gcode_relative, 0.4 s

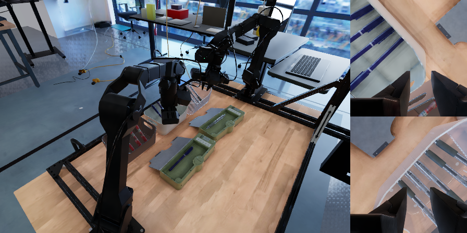R 152 -221 127, 19 10 -98, 73 65 21, 21. L 152 65 135, 16 -15 -98, -70 68 -22, 19. Camera -258 517 629, 49 -59 -64, -77 -63 0

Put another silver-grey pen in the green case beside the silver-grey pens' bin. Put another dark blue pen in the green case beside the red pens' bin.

T1 G91 G1 X27.9 Y-15.5 Z-12.4 A-7.0 B-3.2 C15.2 S21.4
T2 G91 G1 X32.7 Y-20.8 Z-14.0 A5.5 B-4.3 C-13.4 S25.4
